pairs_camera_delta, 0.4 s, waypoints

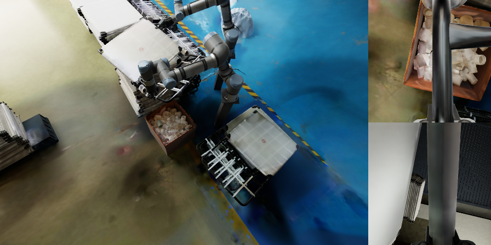R -252 -851 1551, -78 58 -23, 10 -24 -96, 20. L -223 -189 1305, 8 51 86, 65 -68 34, 19. Camera 1934, 2 -45 -89

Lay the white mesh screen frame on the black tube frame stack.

R: position x=+29 y=-44 z=+112 rotation rx=-2.3 ry=+7.5 rz=-6.1 grip=-20 | L: position x=+80 y=-64 z=+39 rotation rx=-2.3 ry=+1.2 rz=-2.6 grip=-19
